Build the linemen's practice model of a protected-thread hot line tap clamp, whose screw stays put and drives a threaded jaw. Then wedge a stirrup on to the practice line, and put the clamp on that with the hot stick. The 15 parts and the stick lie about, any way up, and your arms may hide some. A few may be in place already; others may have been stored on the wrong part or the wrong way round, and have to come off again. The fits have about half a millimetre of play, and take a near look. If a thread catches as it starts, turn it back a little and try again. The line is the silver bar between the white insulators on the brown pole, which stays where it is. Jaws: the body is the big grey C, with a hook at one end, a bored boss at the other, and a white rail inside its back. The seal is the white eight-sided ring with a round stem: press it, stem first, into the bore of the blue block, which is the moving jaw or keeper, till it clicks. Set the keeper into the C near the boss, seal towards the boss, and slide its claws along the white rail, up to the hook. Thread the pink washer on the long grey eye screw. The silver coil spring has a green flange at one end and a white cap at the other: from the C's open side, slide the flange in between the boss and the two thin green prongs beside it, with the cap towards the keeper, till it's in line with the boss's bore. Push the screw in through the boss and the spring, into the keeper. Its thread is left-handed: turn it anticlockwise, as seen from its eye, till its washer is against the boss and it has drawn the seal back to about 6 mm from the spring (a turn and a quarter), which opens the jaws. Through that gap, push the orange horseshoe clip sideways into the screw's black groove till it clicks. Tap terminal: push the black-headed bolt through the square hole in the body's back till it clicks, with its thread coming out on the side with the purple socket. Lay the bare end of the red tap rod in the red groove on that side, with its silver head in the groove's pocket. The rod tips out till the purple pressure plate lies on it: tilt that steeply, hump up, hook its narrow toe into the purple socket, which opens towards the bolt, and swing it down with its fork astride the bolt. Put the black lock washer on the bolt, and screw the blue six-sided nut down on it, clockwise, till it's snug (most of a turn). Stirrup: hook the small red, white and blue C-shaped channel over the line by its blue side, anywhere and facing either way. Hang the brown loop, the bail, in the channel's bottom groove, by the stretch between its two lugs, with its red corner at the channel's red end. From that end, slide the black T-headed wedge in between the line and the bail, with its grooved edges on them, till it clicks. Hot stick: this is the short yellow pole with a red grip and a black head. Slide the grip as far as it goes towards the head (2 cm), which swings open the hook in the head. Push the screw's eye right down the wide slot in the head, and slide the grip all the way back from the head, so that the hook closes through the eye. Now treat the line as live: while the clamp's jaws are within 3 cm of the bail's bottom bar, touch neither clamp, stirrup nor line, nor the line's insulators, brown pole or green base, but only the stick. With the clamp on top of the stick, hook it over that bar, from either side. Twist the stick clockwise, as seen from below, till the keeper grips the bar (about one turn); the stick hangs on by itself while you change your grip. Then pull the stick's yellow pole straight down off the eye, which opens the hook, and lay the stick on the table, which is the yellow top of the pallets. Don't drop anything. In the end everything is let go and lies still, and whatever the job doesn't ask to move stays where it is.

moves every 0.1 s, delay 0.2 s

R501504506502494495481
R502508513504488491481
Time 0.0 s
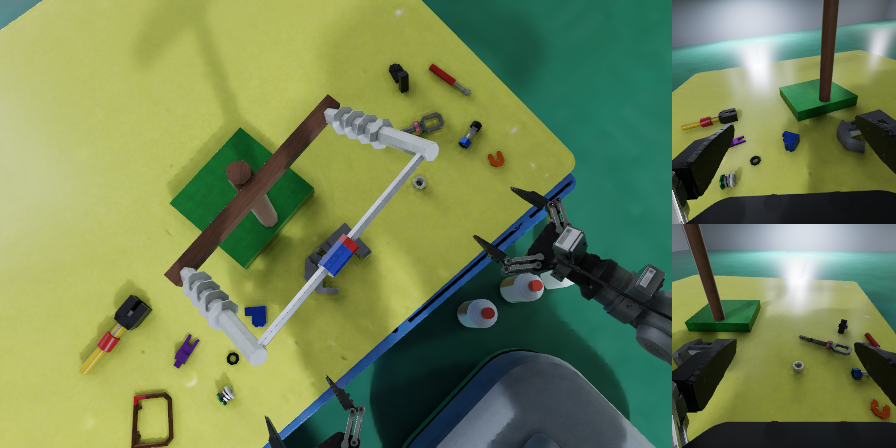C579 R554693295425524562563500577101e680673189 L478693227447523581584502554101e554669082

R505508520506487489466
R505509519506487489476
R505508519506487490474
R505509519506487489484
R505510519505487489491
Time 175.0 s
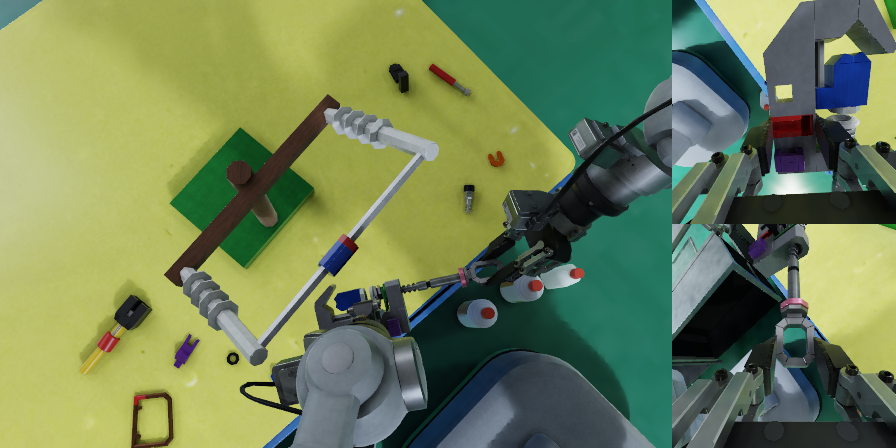C579 R545670266452577458493545589034e654559281 L511681250519597516478488597034e474567160

R497502500e487490497 L501498501
R495501500e485489497 L501498501
R496501500 L503498501
R495501500 L504498501
R494502500 L505497501
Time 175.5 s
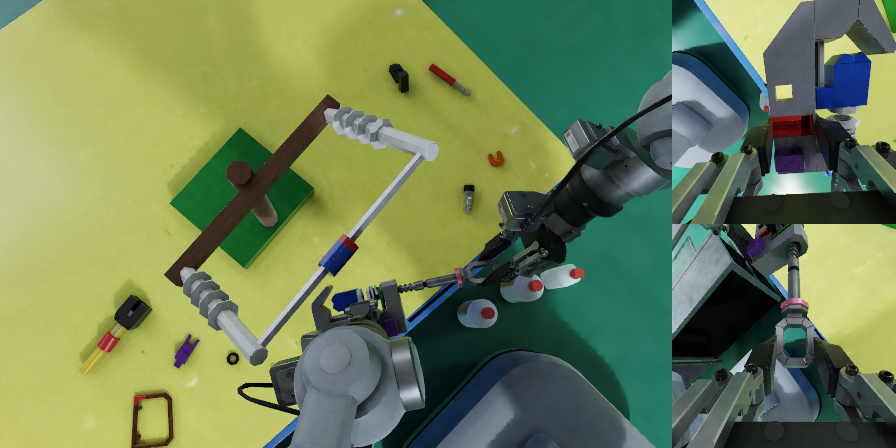C579 R544670266453577458494545589034e650556281 L509681250518597516478488597034e474567160

R494501500 L505497502
R496499501e494496499 L506497502
R497498501e496496498 L507497501
R497499501 L507497501
R497499501 L507497501
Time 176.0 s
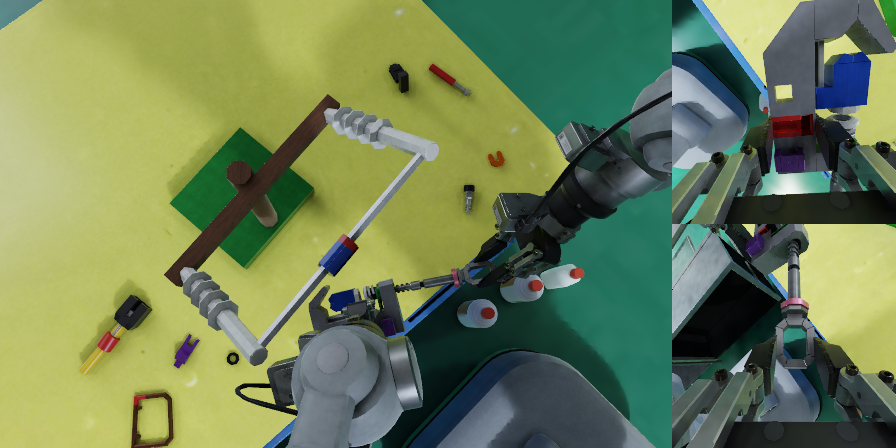C579 R543671266453578458494545589034e648556281 L509682250517597516477488597034e474567160

R497499501 L507497501
R497499501 L507497501
R497499501 L507497501
R497499501 L507497501
R497499501 L507497501
R497499501 L507497501
R497499501 L507497501
R497499501 L507497501
R501498501 L507497501
R504497502 L507497501
R504497502 L507498501
R504498502 L505499500
R505498503 L503499499
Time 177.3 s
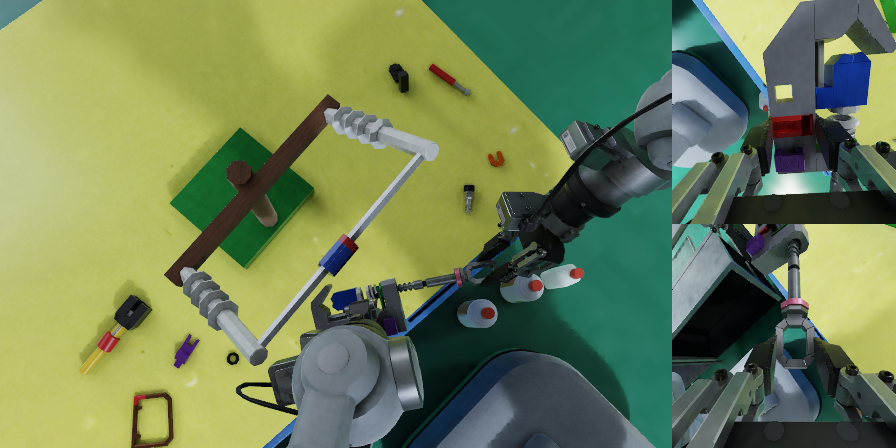C579 R544671266453578458494545589034e648555280 L510681251518597517478487597034e474567160

R505498503
R506498502e501495495
R508499501e501494494
R505500501
R502501501
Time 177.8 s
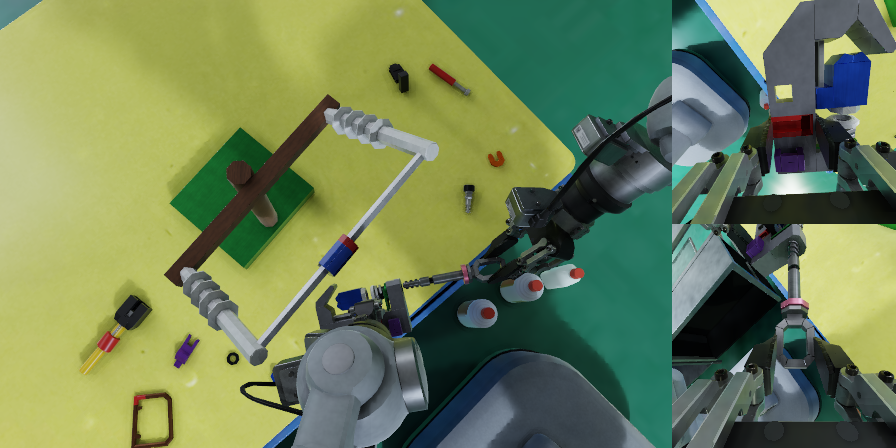C579 R546669267452577458493545589034e650554279 L511681250519597517479488597034e474567160

hold
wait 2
R502500500501498499490
R502499500501497497490
R501499502
R499499502
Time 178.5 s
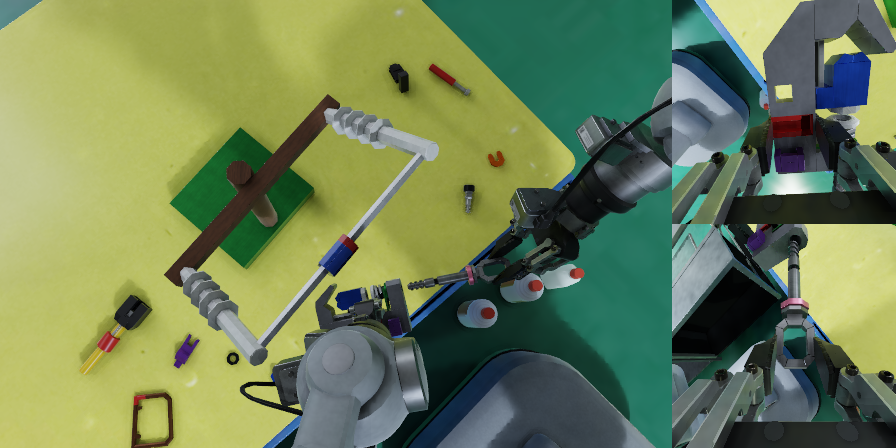C579 R548669267454578457493545589034e650553278 L511681250519597517479487597034e474567160

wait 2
R499500500
R498500500
R498500500
R497501501
R497501501e490494498
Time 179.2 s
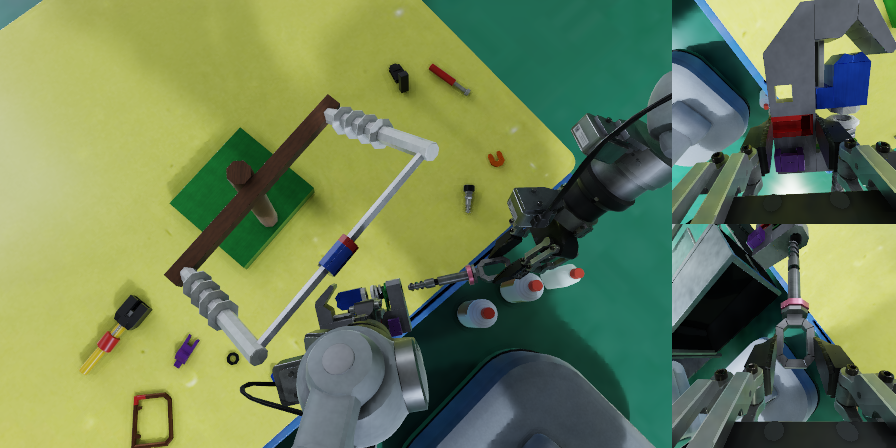C579 R547669267456579457492544589034e648552278 L511681250519597517479487597034e474567160

R497500500e489493497
R499501501
R498500501
R498500501
R498500500
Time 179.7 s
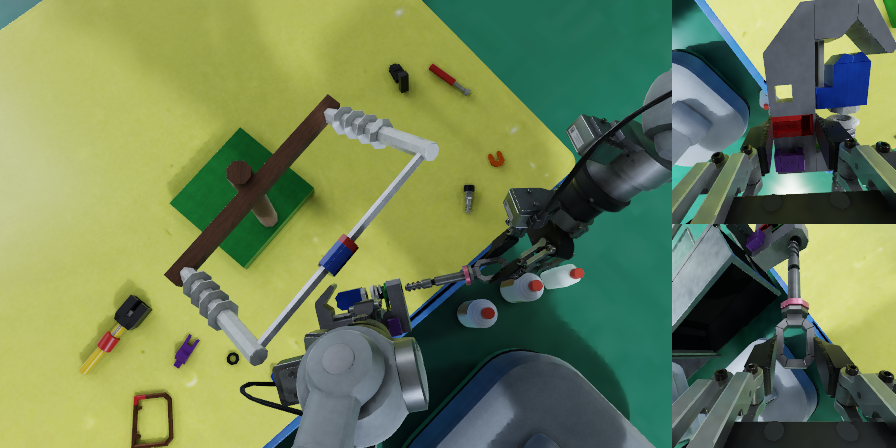C579 R546669267456579457492544589034e645551277 L511681250519597517479487597034e474567160

R497500500
R497500500
R497500500e493496498
R497500500e493496498
hold
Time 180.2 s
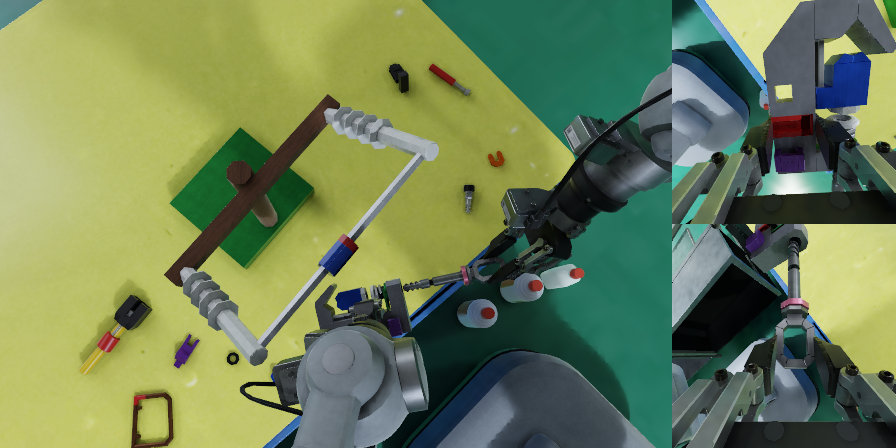C579 R545670267456579457492544589034e644551278 L511681250519597517479487597034e474567160

R499501501
R498501501
R498500500
R497500500
R497500500
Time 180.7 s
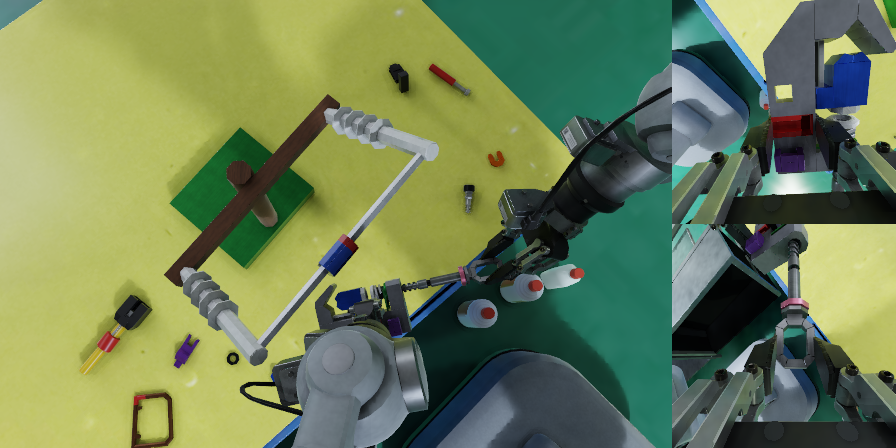C579 R545670266456579457492544589034e643550277 L511681250519597517479487597034e474567160

R497500500
R496500500
R496500500
R496500500
R496500500
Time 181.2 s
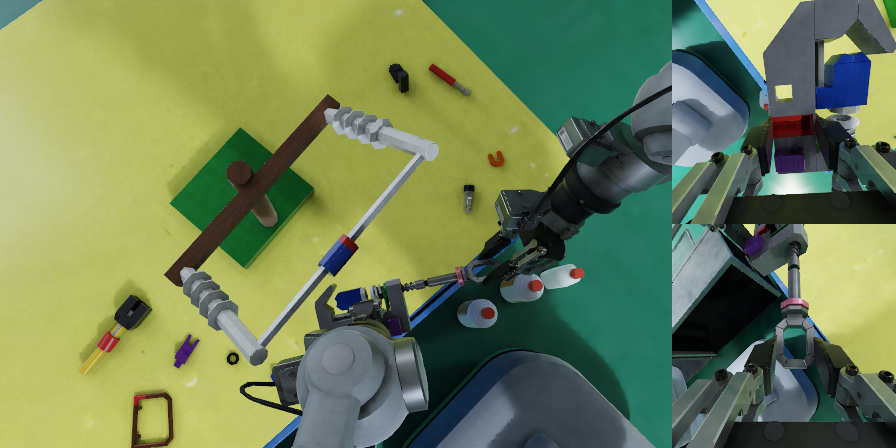C579 R544670266456579457492544589034e642550278 L511681250519597517479487597034e474567160

R496500500
R497500500
R497500500
R497500500
R498499500
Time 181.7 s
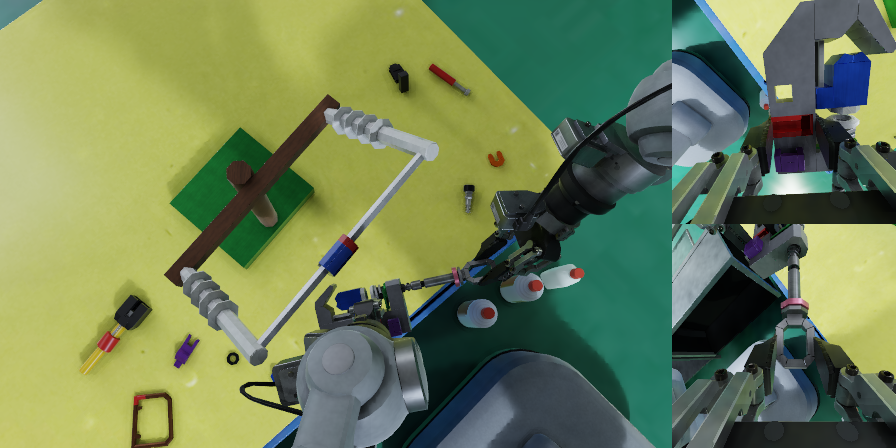C579 R543670266456579457492544589034e641550278 L511681250519597517479488597034e474567160

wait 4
R497500500
R495501499
R493501499
R494501499
R494501499
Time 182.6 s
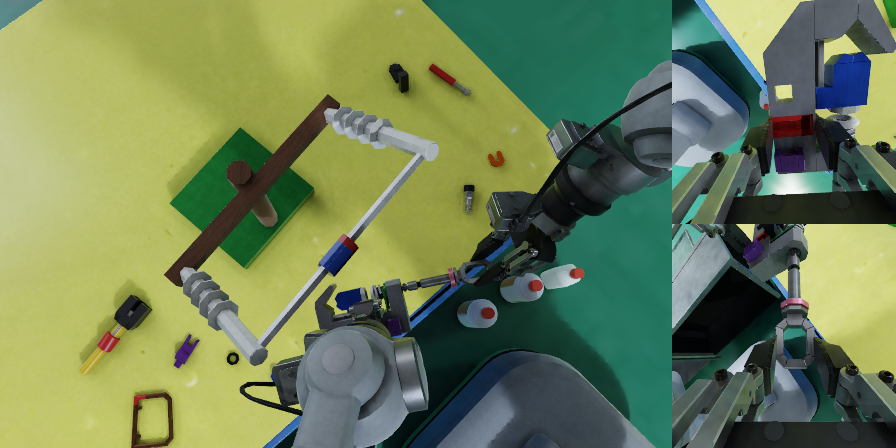C579 R541671266456579457493544589034e639550278 L511681250519597517479487597034e474567160

R494501499
R494502499
R494502499
R494501499
R494501499
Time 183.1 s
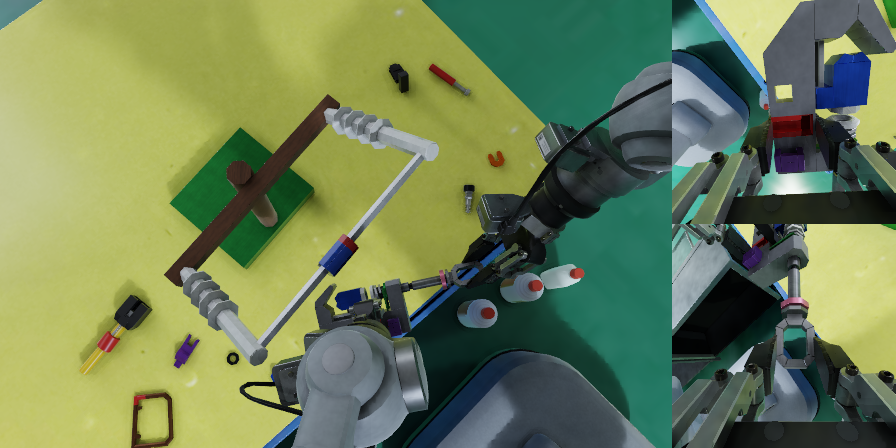C579 R539671265456579457493544589034e637550279 L511681250519597517479487597034e474567160

R494502499
R494502499
R496501499
hold
hold
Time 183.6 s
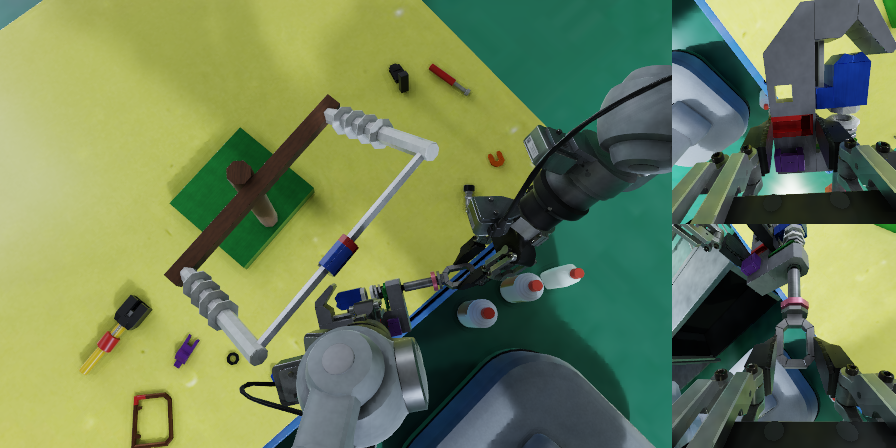C579 R536672265456579457493544589034e634551280 L511681250519597517479487597034e474567160

hold
R497501500
R495501499
R494502499
R493502499
R493502499
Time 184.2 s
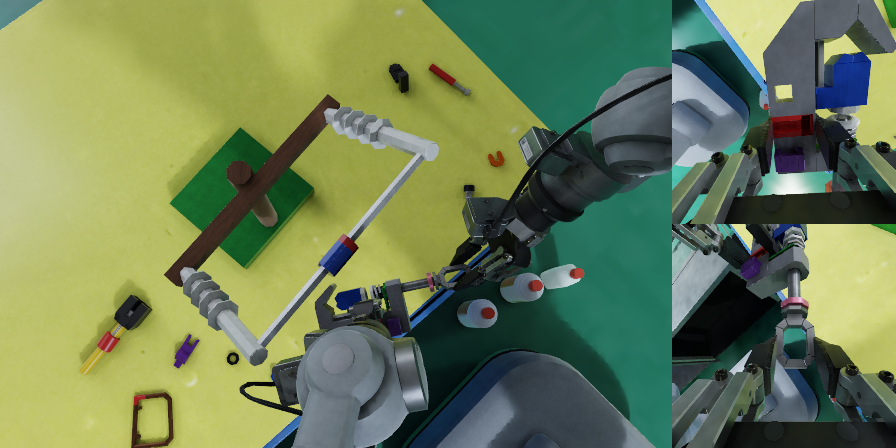C579 R534672265456579457493544589034e633551280 L511681250519597517479487597034e474567160

R494502499
R494502499499501501490
R494502499
R496501499
hold
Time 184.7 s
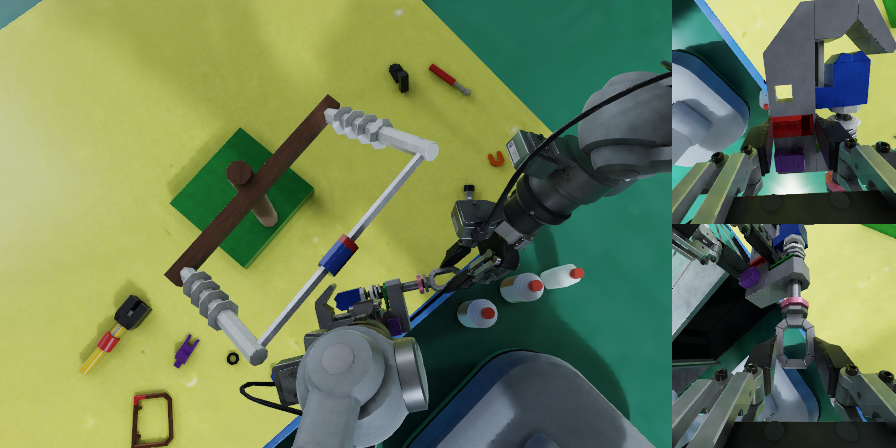C579 R531673264455578457493545589034e630552281 L511681250519597517479487597034e474567160

hold
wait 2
R497500500
R494501499
R493502499
R493502499
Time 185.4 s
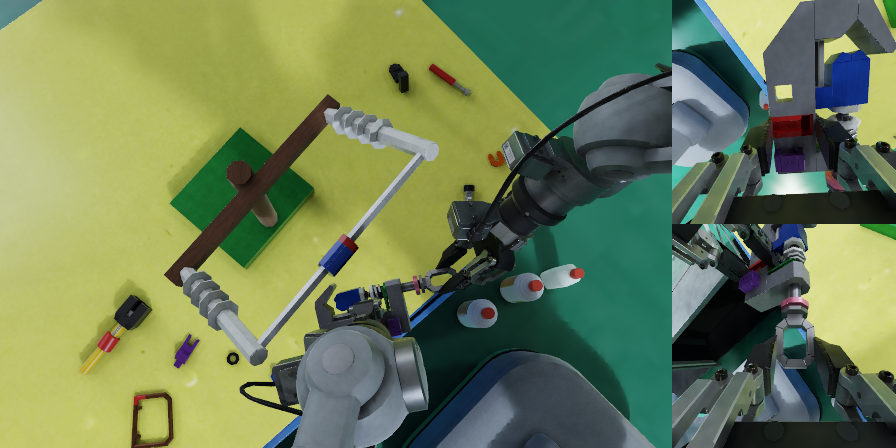C579 R530674264455578457493545589034e629552281 L511681250519597517479487597034e474567160

R493501499
R493501499
R495500499 L502499501
R497500499 L503499501
R497499500 L504499501
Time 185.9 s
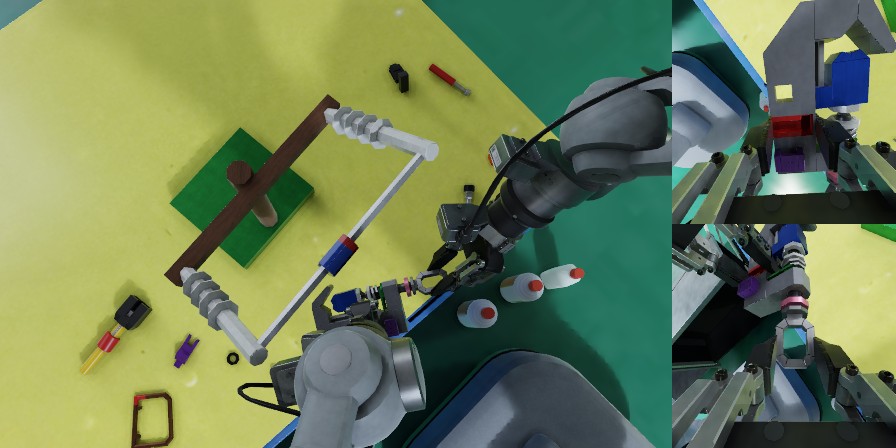C579 R527674263455578457493545589034e626553282 L510681250518597516478488597034e474567160

R497499500 L504498501
R498499500 L504498502
R498499500 L504498502
R498499500 L504498501
R498499500 L504498501
R498499500 L504498502
R498499500 L504498502
R498499500 L504498501
R498499500 L504498501
R498499500 L504498502
R498499500501500500516 L504498501
R498499500501500500516 L504498501
R499499499500500501513 L504498501
R502502500 L500499502
R503503500 L500499502
R504503500
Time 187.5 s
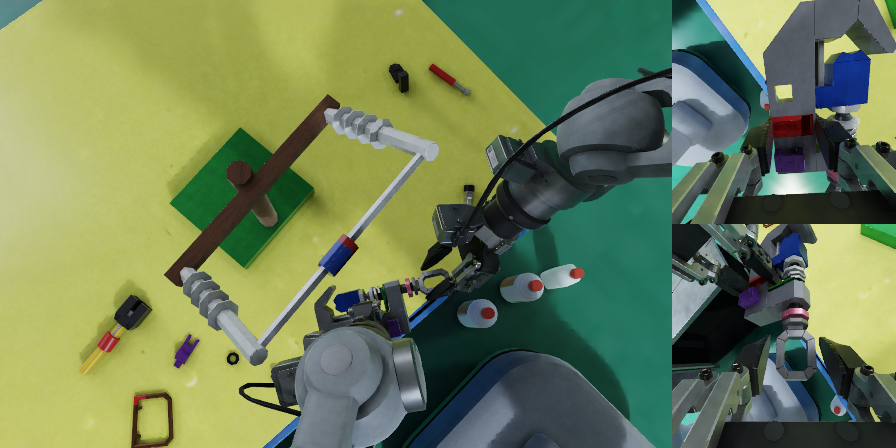C579 R525674263454578457492544589047e625553282 L511681250519597516478488597034e474567160

R504502500
R504502500
R503502500
R503502501
R503502501
R503502501
R503502501
R503502501
R503502501
R502502500
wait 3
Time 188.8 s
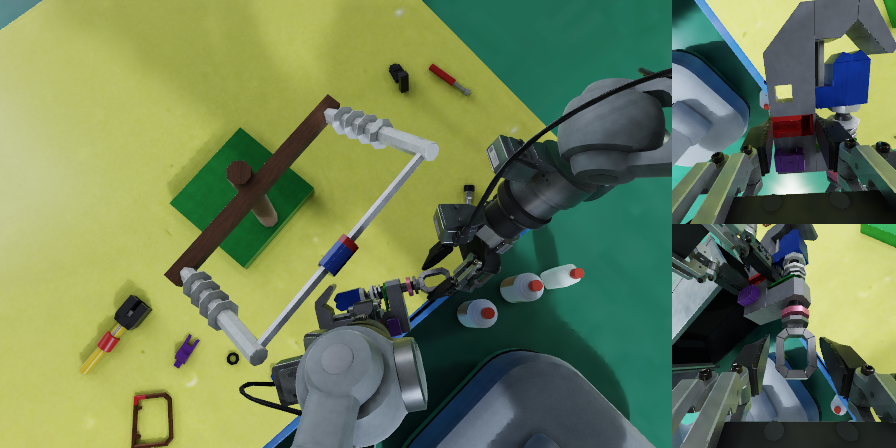C579 R526674263454578457493545589047e626553282 L511681250519597517479488597034e473567158

R507494504 L495496487503500499490
R512487509 L490492474507500499490
R511484512 L489492468507499499490
R509498511498506500500 L489500464506499499490
R506508506494511502500 L488506464507500498490
R506511498494509502500 L489506472506500498490
R506512496494508501491 L492518488505499498490
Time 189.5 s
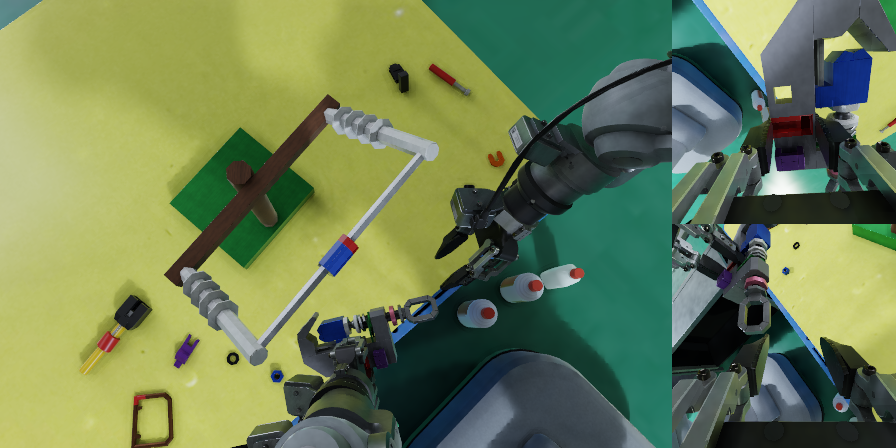C579 R530670266451576457497547588049e632552281 L504678239519594529478475594034e471571138

R503511496493509502491 L492529500507499499490
R504512497493509502493e516518511 L493534500506499498490
R504512496492509502491e516519510 L496534502505499498490
R502510495492510503493 L496535507506499498490
R503511496493509502495 L496533507506500498490
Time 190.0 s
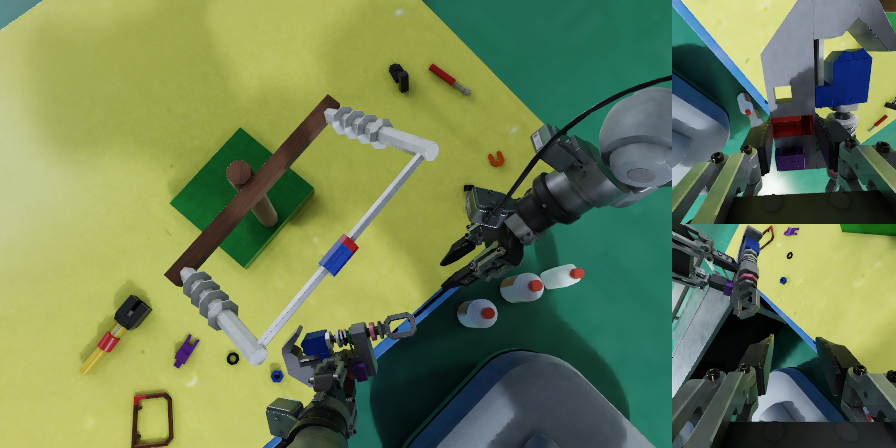C579 R532676266441569458509557582039e639559286 L499689237520589542476463590034e469580127

R504512495493509501495 L498533509505499498490
R503513497492510502500 L499532515506499498490e494509524
R503512495492509502500 L501530515506500498490e495507527
R503513496493509502500 L504526518506499499490
R503512496493510502500 L508522523506499499490
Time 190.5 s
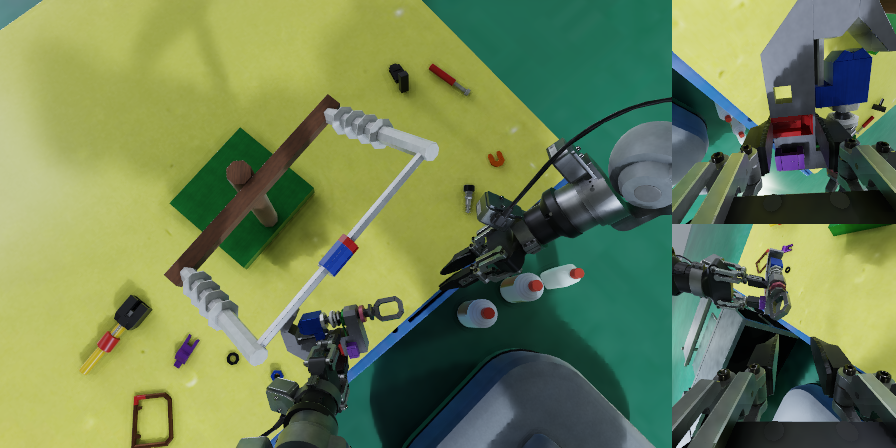C579 R533682265431561461519568571031e645568290 L497703245522582553475452584034e465587134

R504512496492509501500e513521506 L511517524506500499490
R503512496492509502500e512522506 L511512528507500499490e499507533
R500511498493510503500 L513510530507500499490e500506536
R501511496493509502500 L513511526506500499490
R499513498492511502500 L508508512503499499490
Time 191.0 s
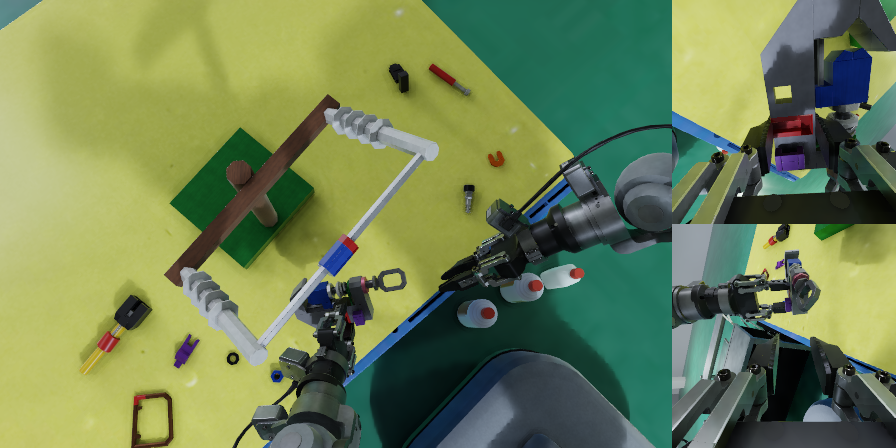C579 R534688264422553467528577558031e650578293 L501712259522574564473442576034e463593148

R498516500490513503500 L503502504
R497515502489514503500 Le503489511
R494512506489514503500e509533504 L501499500e504487513
R491506508490512504500e511529502
R491502510492511503500 L500501498
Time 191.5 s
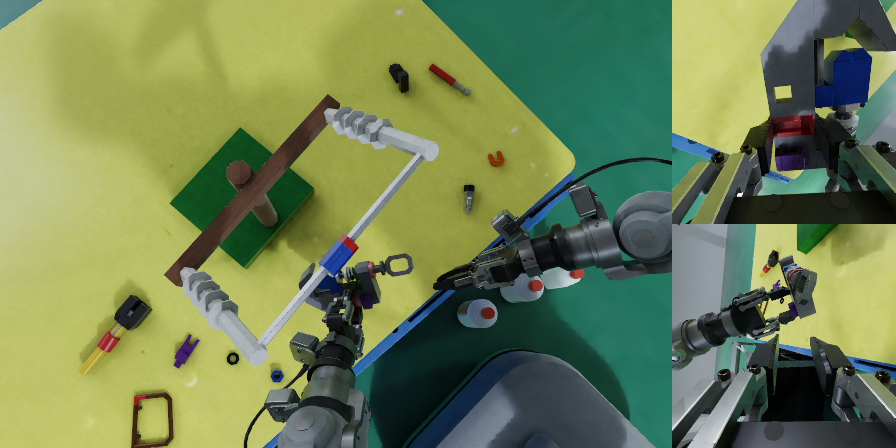C579 R533694265413544478535586537031e652590296 L503714264522571567472439574034e464594156

R492500509494509502500
R495499504497504501500 Le503492508
R496499503497504501500e512515497 Le503490509
R494498505496506502500e515519497
R494499505496506502500 L499500498
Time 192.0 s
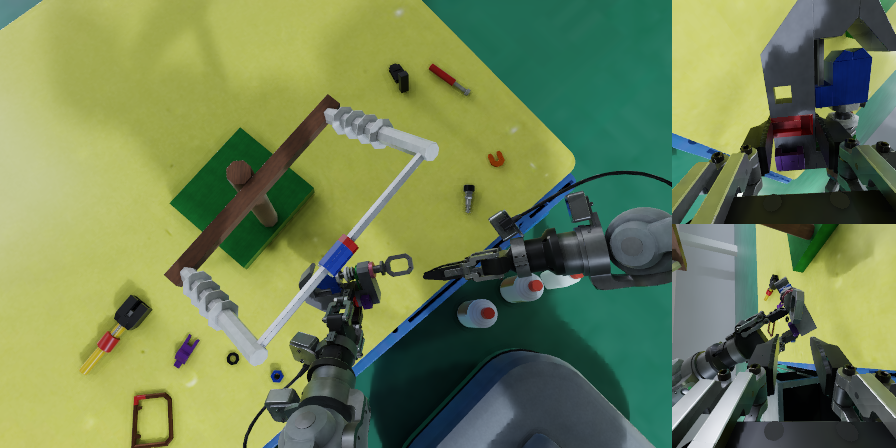C579 R529696269409539487536591522031e655599297 L503714264522571567472439574034e465592159

R494499505496505502500
R495498504496505502500
R496499502498503501500e507511498 Le503493506
R498499499e508509497 Le503493506
hold
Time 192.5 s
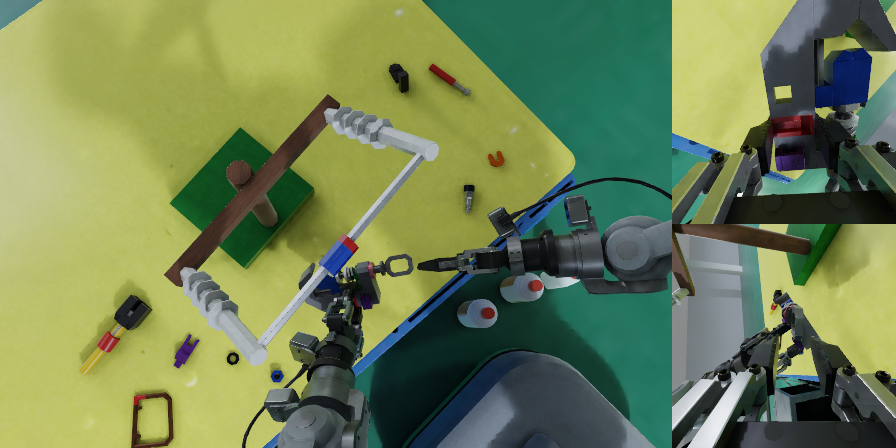C579 R527696272407536493535593512031e658605296 L503714264522571567472439574034e465590160

hold
hold
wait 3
R496503502498499501500
R492505504496497502500
R490508507497497502500
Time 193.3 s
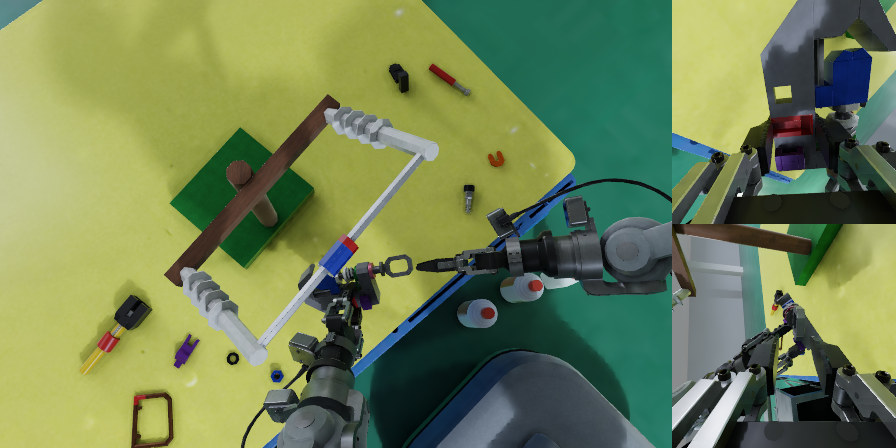C579 R527695271407535493534593511031e659607295 L503714264522571567472439574034e466589161

R491508508497497503500e497516501
R490507504e500518499
R489506506
R489504500
R490503499
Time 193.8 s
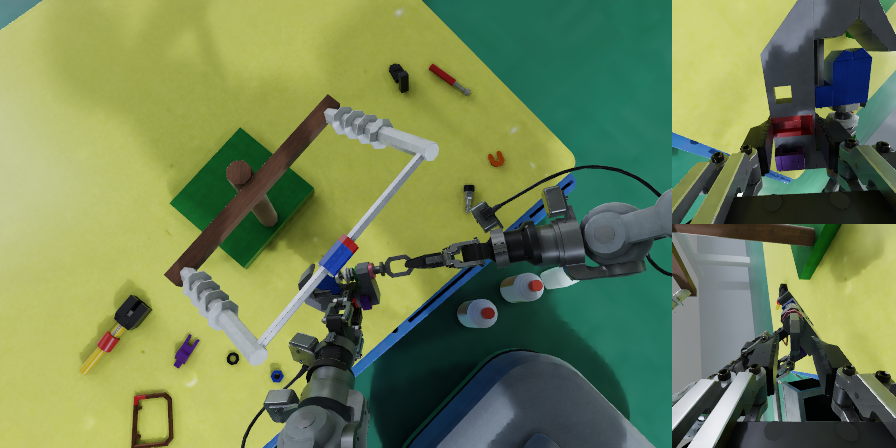C579 R522698273406531486530595507031e657612296 L503714264522571567472439574034e466589161

R492503500e502512499
R492502501e505514497
R493503502
R493503501
R494502500
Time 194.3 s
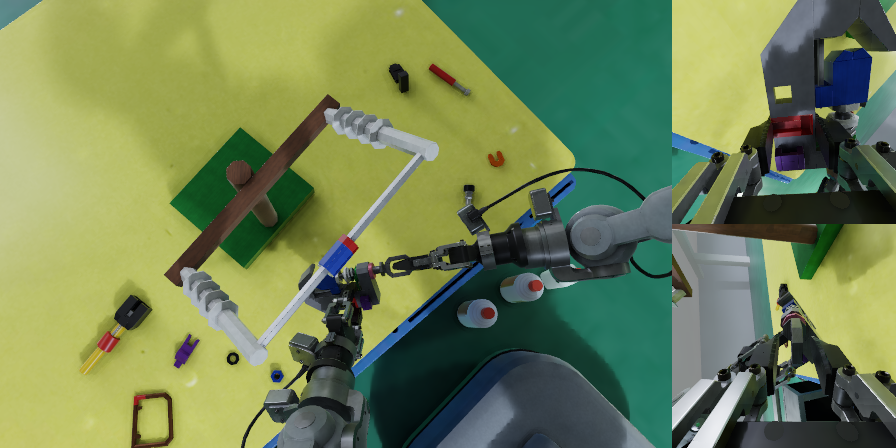C579 R518700272406531486530595507031e655617297 L503714264522571567472439574034e466589161

R497501501e503506498
Re505506498
hold
hold
R500500502501501499500
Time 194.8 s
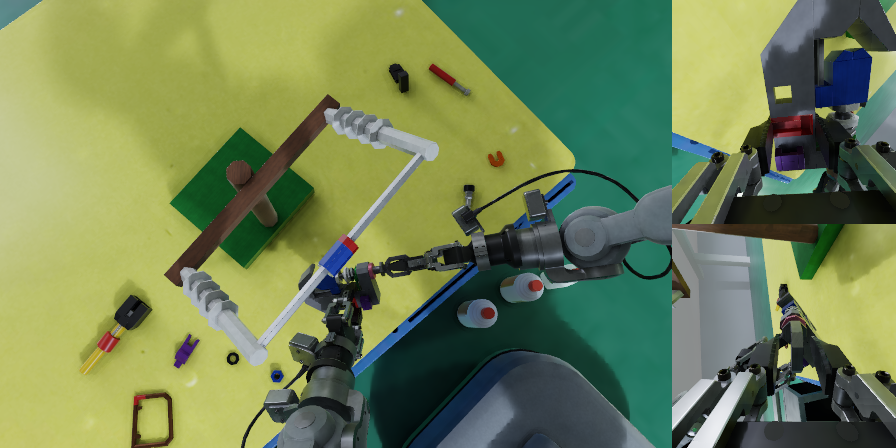C579 R516700272406531486530595507031e655619297 L503714264522571567472439574034e466589161

R499500503
R499498501
Re503504499
Re503504499
hold
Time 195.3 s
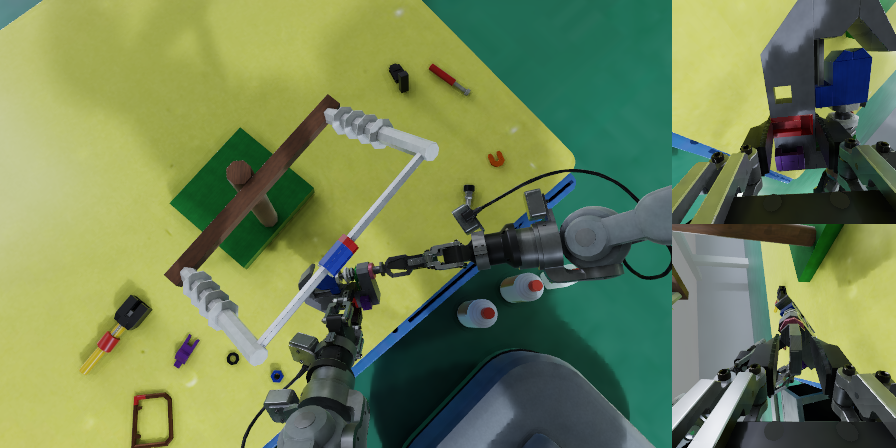C579 R516701273406532487531595508031e655619296 L503714264522571567472439574034e466589161

hold
R500500499500500500470
R500500499500500500470
R499500500500500500481
R499500500500500500494
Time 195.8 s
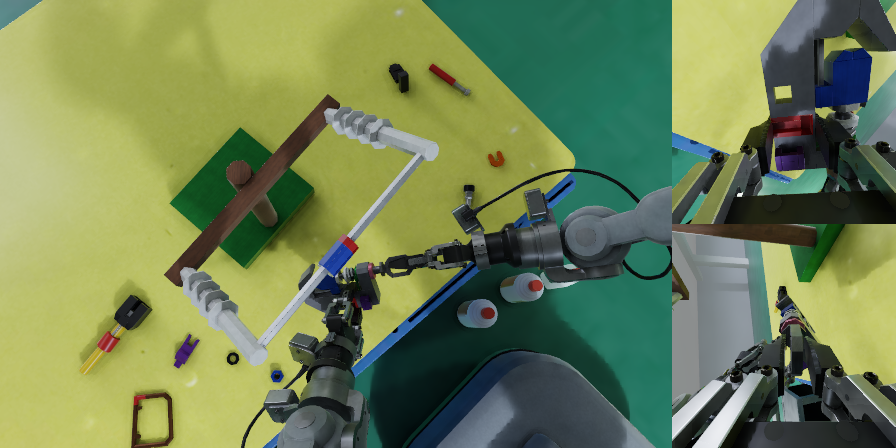C579 R516700273406532487531595508013e656619296 L503714264522571567472439574034e466589161

R500500500500500500494
R500500500500500500494
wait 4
R498500500507498501494
R496501499515495502494
R497501499532489505494
R499500500546484507494
R500501501549483506494e496497501
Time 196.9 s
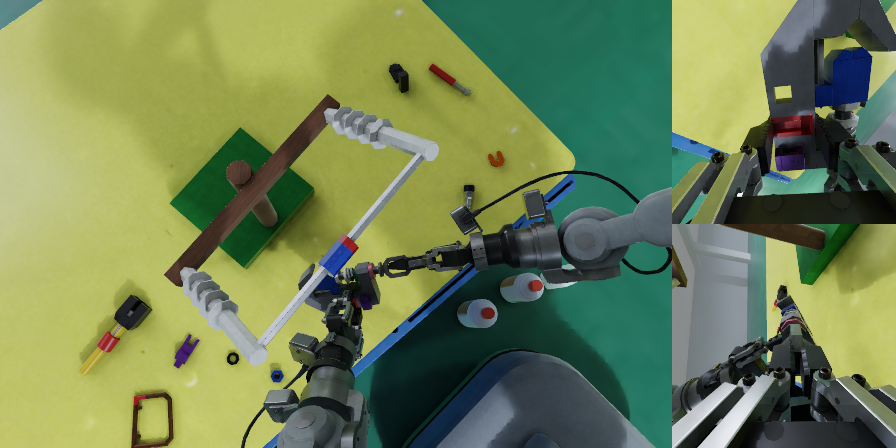C579 R515701272406532488527592528008e654619297 L503714264522571567472439574034e466589161

R499501501550483506494e498498501
R500500501549484507494
R500501501550484507494
R498501501535488505494
R497502502520493502494e500503500
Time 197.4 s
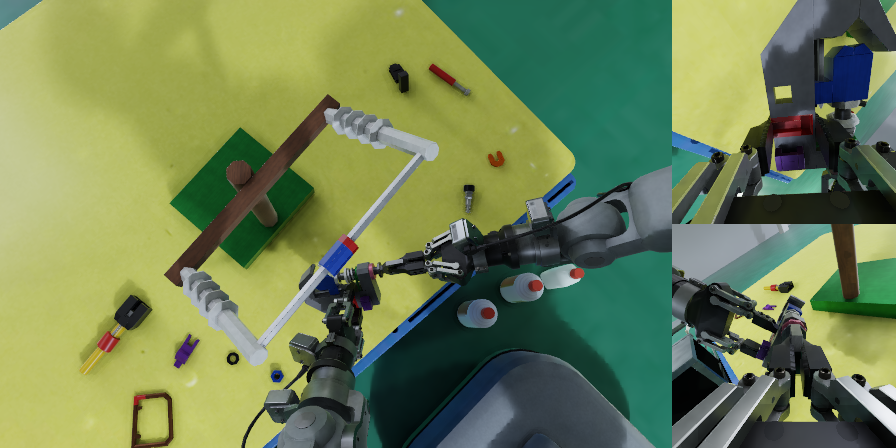C579 R515700272406532487497530595008e651617298 L503714264522571567472439574034e466589161

R498502502532490504494e503504499
R500501502546485507494
R500501502549484507494
R500501503550484506494
R500501503550484506494e502498500
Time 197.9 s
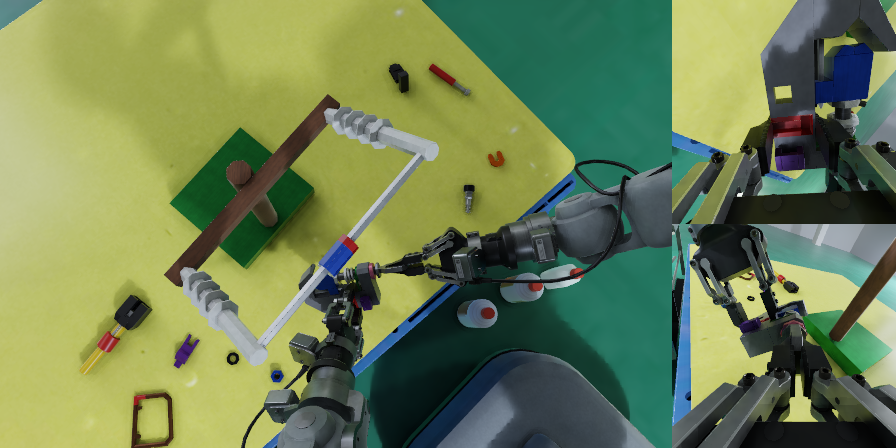C579 R514701271406531487474460588008e649615299 L503714264522571567472439574034e466589161

R500501503550484507494e504500499
R499501503535489505494
R498501503520494503494
R498501503532490504494
R499501503546485506494
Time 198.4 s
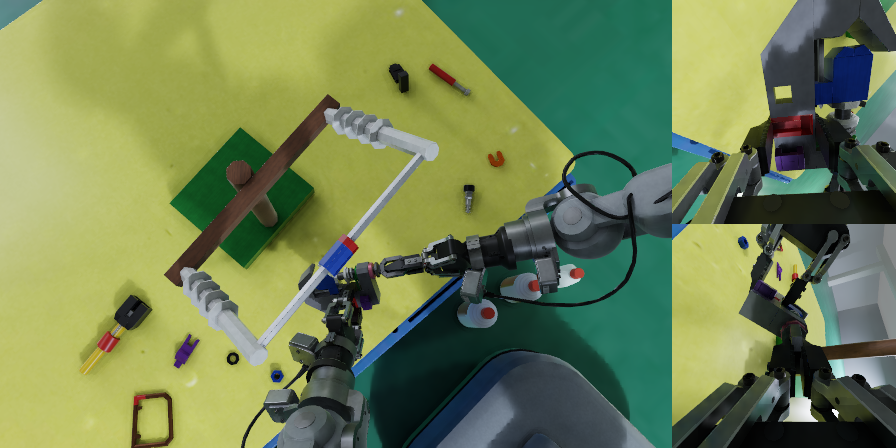C579 R514701271406532487466409523008e648613299 L503714264522571567472439574034e466589161

R499500503550484507494
R500500502550484507494e493491502
R500500502550484506494e493492501
R500499502549484506494
R498500501535488505494
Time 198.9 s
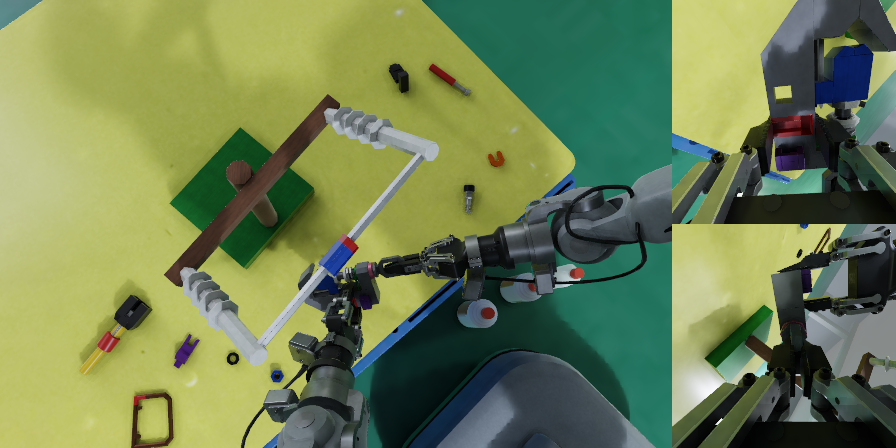C579 R514702272406532487483424437008e643609300 L503714264522571567472439574034e466589161

R497501501521493503494e497501500
R498500501532490504494e499502500
R499499501546485507494
R499499501535488505494
R498500501520493502494e506506499
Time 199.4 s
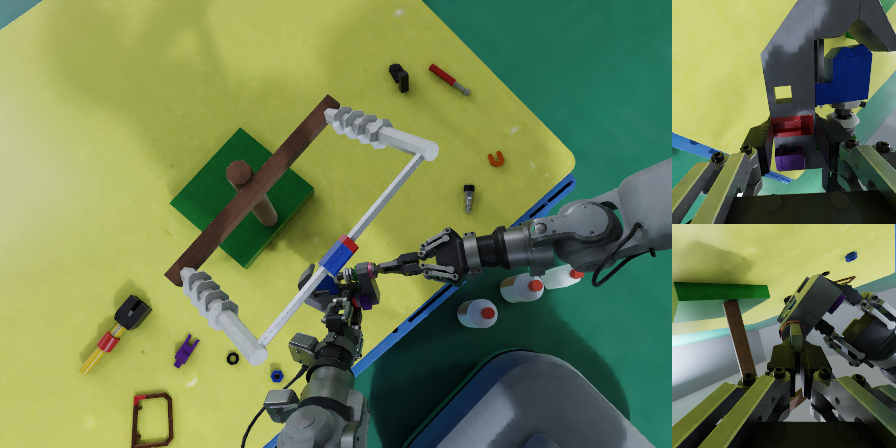C579 R513702272406532487508484402008e639606301 L503714264522571567472439574034e466589161

R498500501532490504494e509509499
R499499501546485507494
R499499501535489505494
R499500501521493503494
R499500501509497501494
